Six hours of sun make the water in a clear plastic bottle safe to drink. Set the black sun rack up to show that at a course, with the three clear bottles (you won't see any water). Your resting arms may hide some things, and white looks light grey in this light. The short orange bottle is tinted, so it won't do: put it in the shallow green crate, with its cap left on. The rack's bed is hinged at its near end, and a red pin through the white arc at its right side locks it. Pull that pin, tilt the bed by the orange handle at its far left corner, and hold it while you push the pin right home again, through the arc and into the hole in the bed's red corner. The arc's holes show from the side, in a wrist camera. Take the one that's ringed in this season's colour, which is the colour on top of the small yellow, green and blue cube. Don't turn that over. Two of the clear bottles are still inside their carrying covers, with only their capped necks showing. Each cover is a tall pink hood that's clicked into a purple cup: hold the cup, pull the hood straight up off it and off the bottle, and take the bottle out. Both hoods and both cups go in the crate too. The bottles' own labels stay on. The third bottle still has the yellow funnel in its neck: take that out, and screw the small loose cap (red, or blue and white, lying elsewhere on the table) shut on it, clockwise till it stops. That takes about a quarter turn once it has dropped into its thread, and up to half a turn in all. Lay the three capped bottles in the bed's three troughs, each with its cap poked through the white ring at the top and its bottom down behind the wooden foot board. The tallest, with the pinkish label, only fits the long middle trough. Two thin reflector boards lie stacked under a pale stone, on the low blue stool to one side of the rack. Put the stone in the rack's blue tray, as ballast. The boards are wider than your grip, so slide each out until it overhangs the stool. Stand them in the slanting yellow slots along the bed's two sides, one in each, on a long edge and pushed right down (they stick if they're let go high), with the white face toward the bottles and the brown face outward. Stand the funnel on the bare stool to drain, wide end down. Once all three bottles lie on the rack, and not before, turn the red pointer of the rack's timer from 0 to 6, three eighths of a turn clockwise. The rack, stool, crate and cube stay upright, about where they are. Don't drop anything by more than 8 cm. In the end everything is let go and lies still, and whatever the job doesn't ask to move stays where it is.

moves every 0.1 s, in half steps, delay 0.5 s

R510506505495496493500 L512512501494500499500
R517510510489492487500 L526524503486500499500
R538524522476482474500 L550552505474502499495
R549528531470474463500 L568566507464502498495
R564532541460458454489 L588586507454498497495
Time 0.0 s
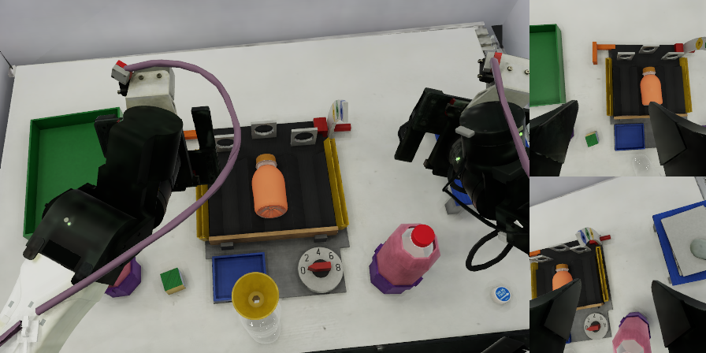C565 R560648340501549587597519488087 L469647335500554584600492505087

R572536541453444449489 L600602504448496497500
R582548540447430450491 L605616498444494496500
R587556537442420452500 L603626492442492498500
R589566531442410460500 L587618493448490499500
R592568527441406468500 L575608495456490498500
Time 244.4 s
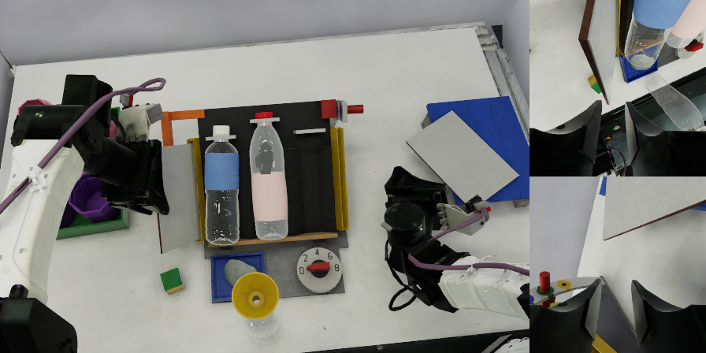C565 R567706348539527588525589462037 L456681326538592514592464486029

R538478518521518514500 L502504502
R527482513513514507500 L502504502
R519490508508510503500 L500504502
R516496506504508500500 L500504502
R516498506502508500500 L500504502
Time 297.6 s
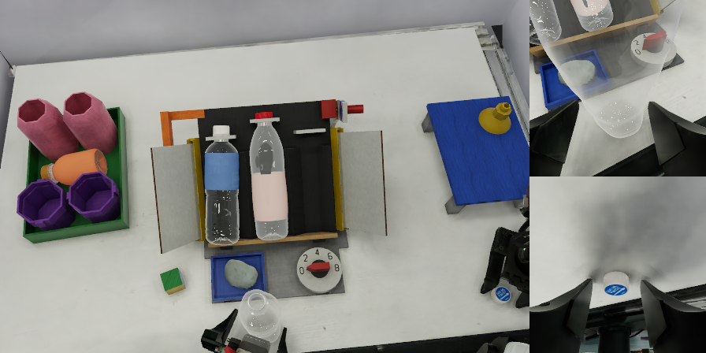C565 R608723298500600499591499459059 L498711285533514593594501467086

R502500500500500498460 L506500505500500500460
R502498502502500498471 L506500503500500500460
R502498504502500498471 L504498502500500498460
R502498502500500498471 L504498504500500498460
L504498504500498498460
L502498504500498498460
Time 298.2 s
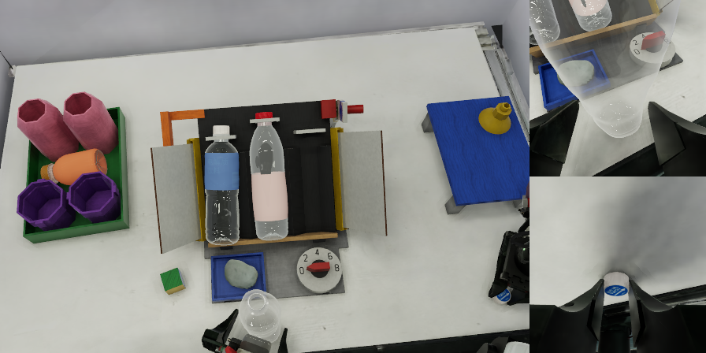C565 R608724298500600499591499459029 L498711285534514593594501466081

L502498502
hold
hold
hold
hold
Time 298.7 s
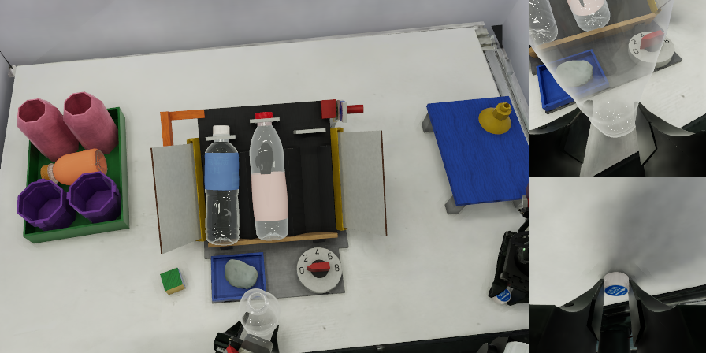C565 R608724298500600499591499459029 L498711285534514593594501466051

hold
hold
hold
hold
hold
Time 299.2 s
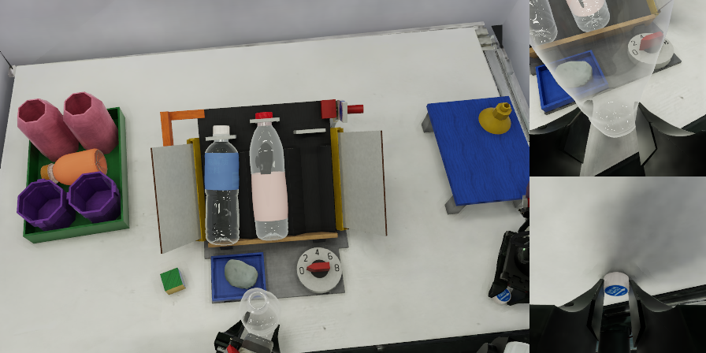C565 R608724298500600499591499459029 L499711285534514593594500466051

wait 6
R502478504 L500492500
R501456506504500500490 L498484500500500502490
R499428508504496500490 L500476500
R492412501504490500490 L498472500
R466408495499466506490 L504480502503502514490
R441410486495444510490 L508492505504502524490
R424416480493420509490 L514496505507504533490
R418420478493408509490 L518496506507506535490
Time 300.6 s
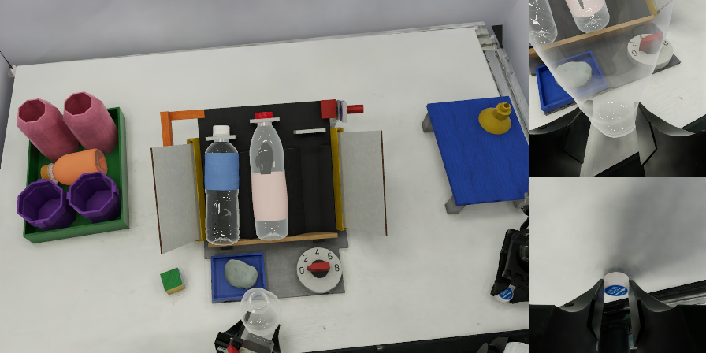C565 R609721299502600500591498459029 L499710285534514593594500466051

R416426478495402510490 L520496506509508535490
R416428478497400510490 L523500510509510535490
R418432478497398510490 L525506513509510535490
R418434478497398510490 L527512515509512535490
R420436478499398510490 L527508513507512531490
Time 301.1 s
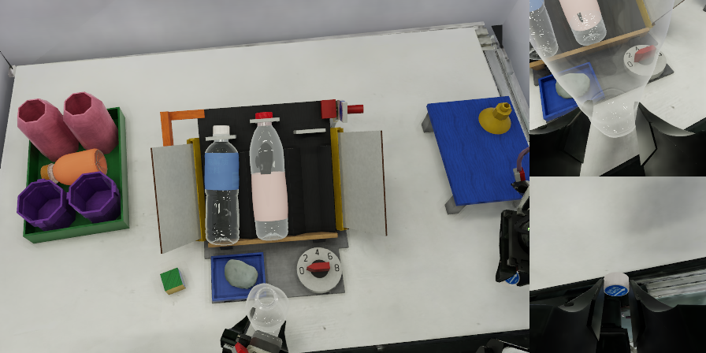C565 R601702302503600504600498491029 L502705286533513593594505466051

R420440476499398508490 L527504511507512527490
R420442476501398508490 L525498507506512521490
R420444476501398508490 L524498504504510517490
R422444476503398506490 L518498502503510510490
R424446478506398505490 L514498501501508506490
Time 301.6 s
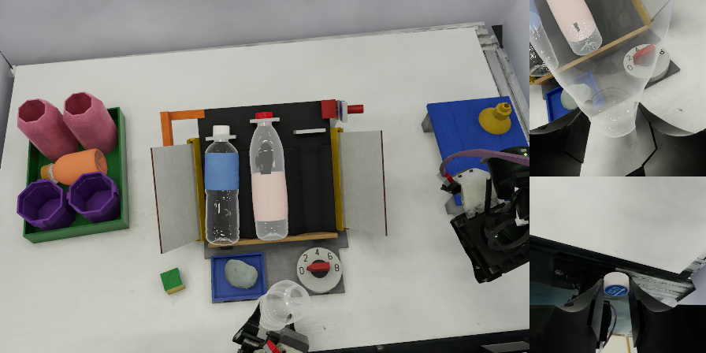C565 R586690300499600506588498547029 L505706289532514594591523465051

R422448478508398503490 L510500499500506504490
R422450478508398501490 L508500497500506502490
R420452478510398499490 L508500497
R420452478512400499490 L508500497498506502490
R418454478516400498490 L508500497
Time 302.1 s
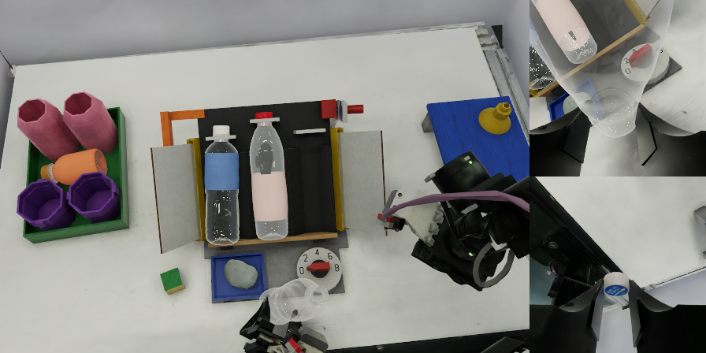C565 R571678298492599509542495591029 L508706291533515593587534463051

R418456478518400498490 L506500499
R416460478522400498490
R416462478524400498490
R410464477528400499490
R404464476530400501490
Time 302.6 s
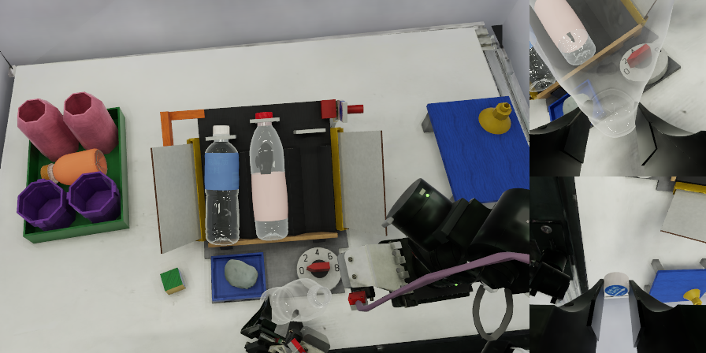C565 R553666292482598510473485595029 L509706291535516592586535462051

R408482479528406499490 L498496500
R413498481526414499490 L500496500
R426520493522436500490
R436534500516454504490
R449546507510472503490
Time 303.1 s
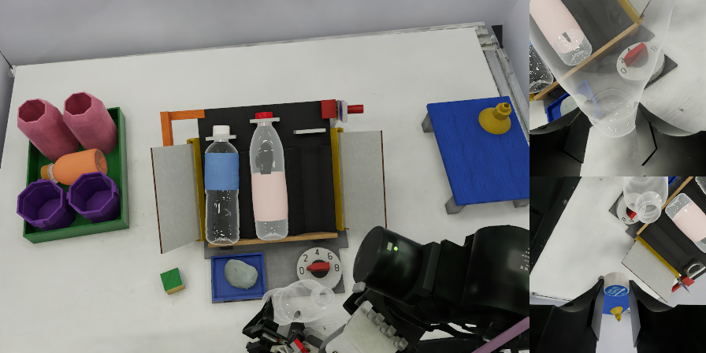C565 R538658287475596511428474564029 L509707291536517592585536460051

R457550508506484503490
R463536506504490504490
R469530505502492504490
R476520504502494504490
R480516502500494502490
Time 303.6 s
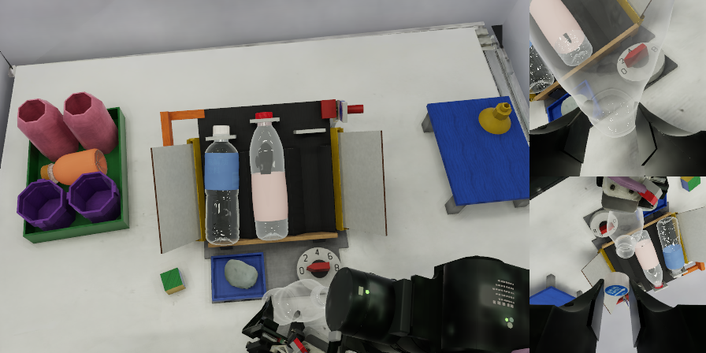C565 R527659283471595511408469526029 L509706291536517592585535460051

R484514500
R486514501
R488514501
R488514501
R490512501
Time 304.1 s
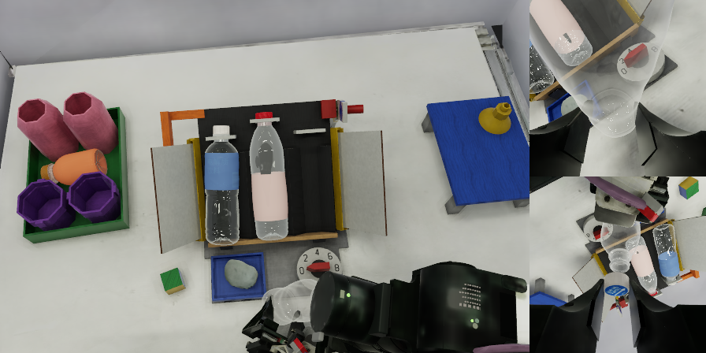C565 R524664284470595512408468522029 L509706291536517592585535460051

R492510501
R496508502
R498506500
R500504500
hold
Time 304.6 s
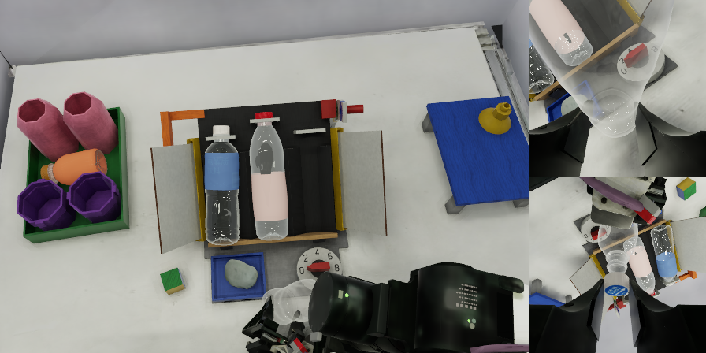C565 R523664284469594512408467520029 L509706291536517592585535460051

hold
hold
hold
R500502498
R500506498496498500490
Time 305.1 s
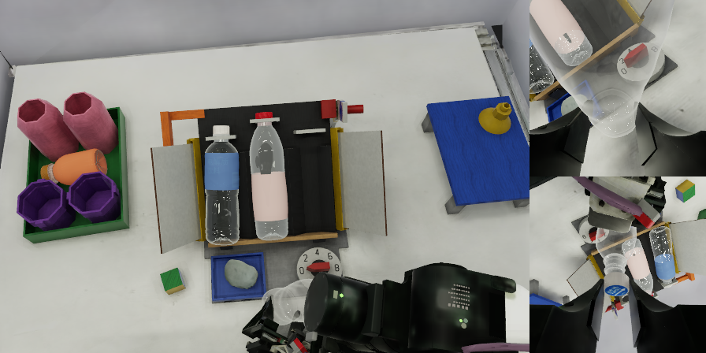C565 R522665284469595512407468519029 L509706291536517592585535460051

R500508500
R500510502494498497490
R497510506
R495510506
R496512504
R496512502500500502490
R496514504
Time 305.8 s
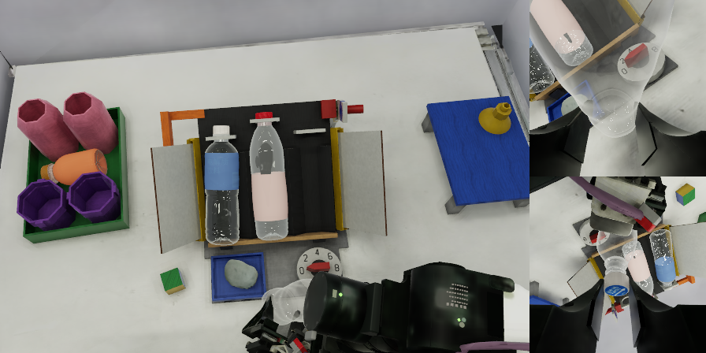C565 R522666284470595509407469519029 L509706291536516592585535461051

R496512504
R498510502
R498510502
R498512504
R500500500500500500490
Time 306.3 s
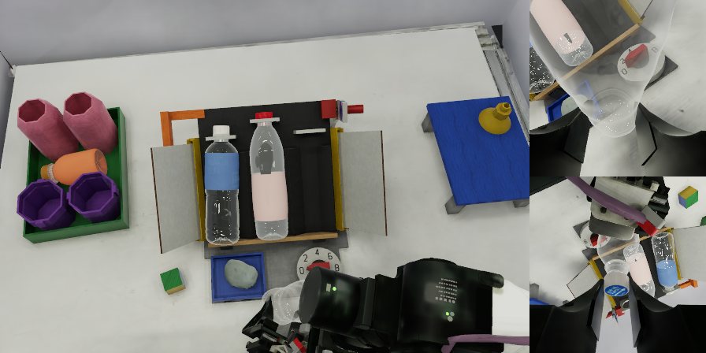C565 R521668285471595508407470519029 L509706291536516592585535461051

R500500500 L502494500
L504492500
L504492500
R500498500498504500490 L504492500
R500498500498508502490 L504492500
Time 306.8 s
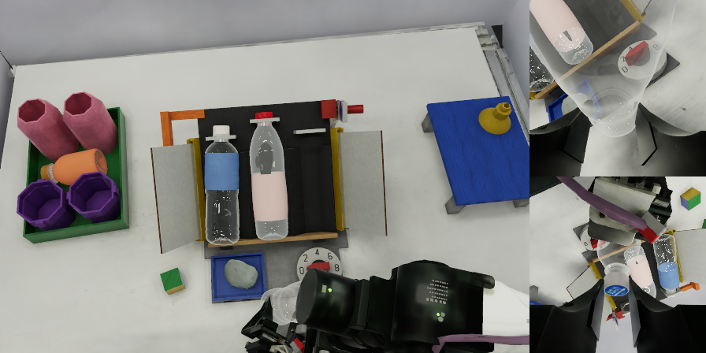C565 R521670285471595508406470519029 L509707291535517592585536461051

R498500500494518501490 L504494500
R498500500492528503490 L504494500
R496500500488536503490 L504494500
R496500500486542503490 L502494500
R496500502486546503490 L502494500
R496500502484548502490 L502494500
R496500502483548504490 L502494498
R496502502484550502490 L502494498
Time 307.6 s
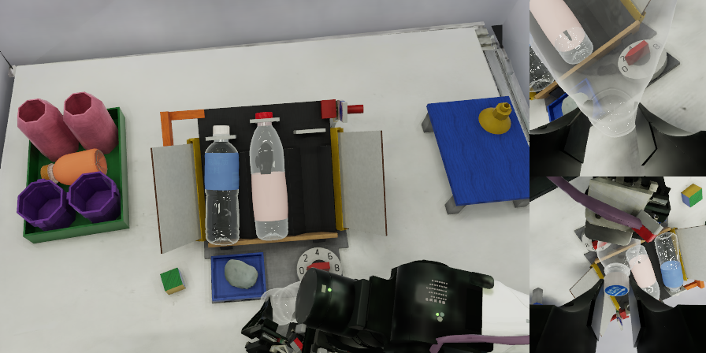C565 R521670285470595508409469527029 L509707291535517592584536461051

R496502502484550502490 L502496498
R496502502484550502490 L502496498
R496504502484550502490
R496504502483550504490
R496504502483550504490
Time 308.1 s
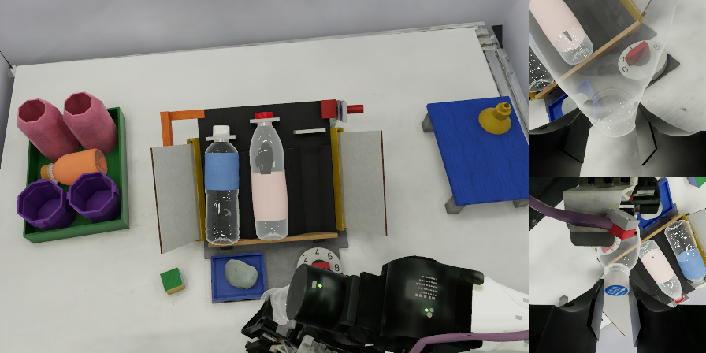C565 R520670285471595509419470550029 L509707291535517592585536461051

R494504501481550504490
R494504501482550502490
R492506499482550502490
R492506499482548502490
R492508501483548504490
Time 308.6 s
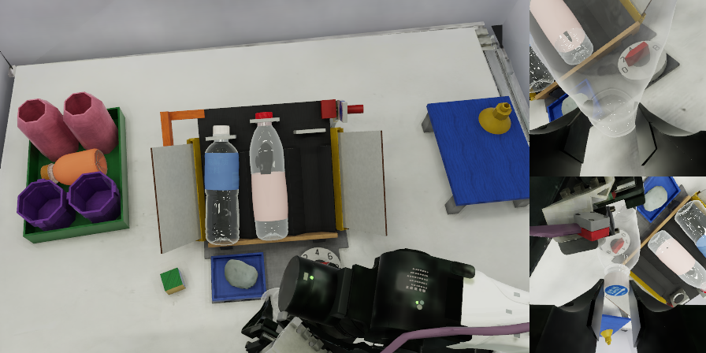C565 R520670285471595509435473571029 L509707291535517592585536461051

R492508501481548504490
R492506499481548504490
R492506499481548504490
R492506499484548502490
R492504499484548502490
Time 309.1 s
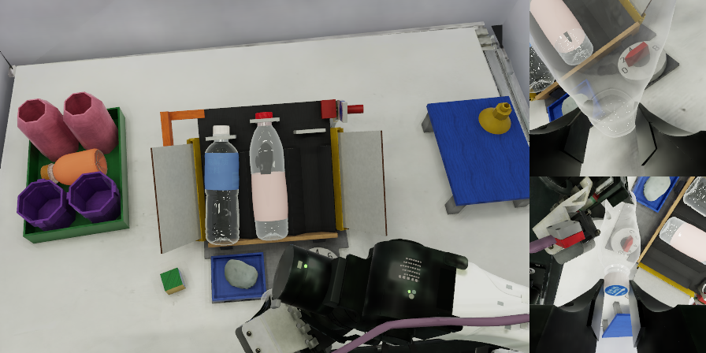C565 R520670285471595510457478588029 L509706291535517592585536461051

R492504499482548502490
R494504499486536503490
R494504499490522501490
R494504499494512499490
R494504497496508500490
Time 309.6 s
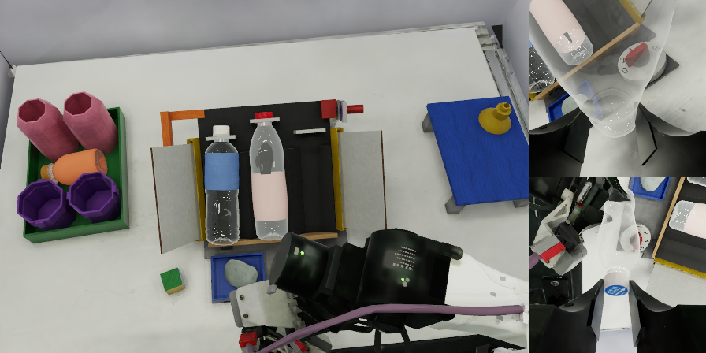C565 R520670286471595510482484597029 L509706291535517592585536461051

R494504497496506500490
R494504499496504500490
R494504499
R494504499
R494502499492514499490
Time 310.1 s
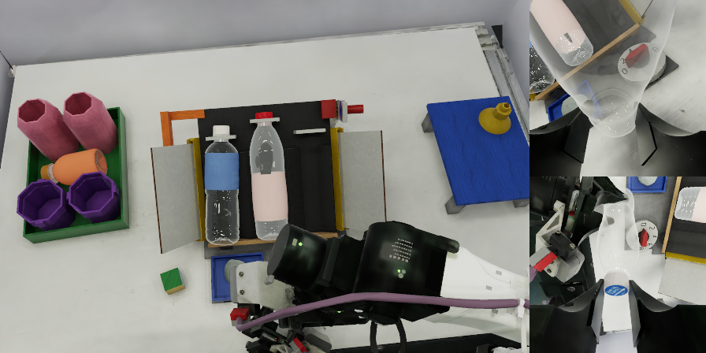C565 R520671286471595510495488599029 L509706291535516592585535461051

R494502501490526501490
R496502502486536503490
R496502502486542503490
R496502502486544503490
R496502502486546503490
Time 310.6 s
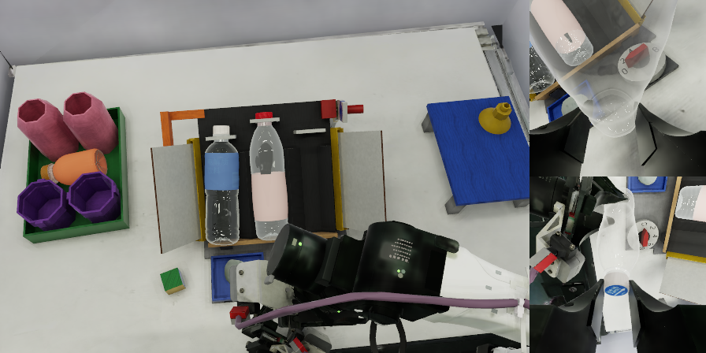C565 R519671286471595510497489599029 L509706291535516592585535461051

R496502502484546502490
R496502502483546504490
R496502502483546504490
R496502502485548505490
R496502502486548503490
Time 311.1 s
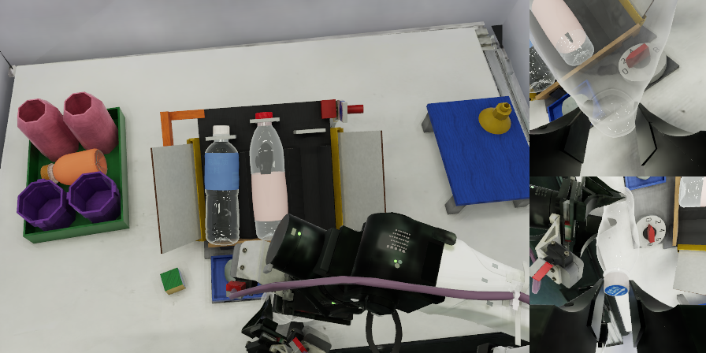C565 R519671286471595509516495599029 L509706291535516592585535461051

R496502502486548503490
R498502502486546503490
R498502504485546505490
R498502504485548505490
R498504504485548505490
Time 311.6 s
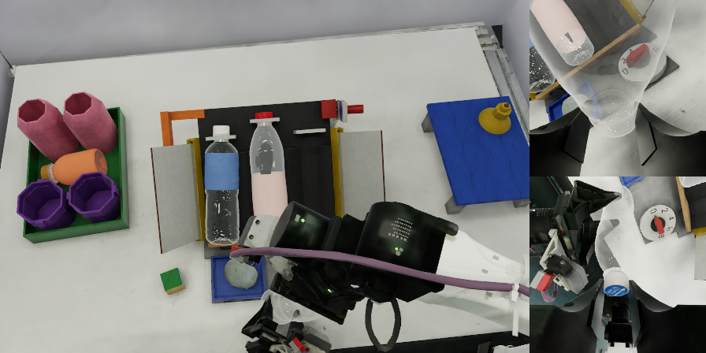C565 R519671286472596509543504590029 L509706291535516592585535461051

R500504504486548503490
R500504502486548503490
R502504502486548503490
R502504502485550505490
R502506502485550505490
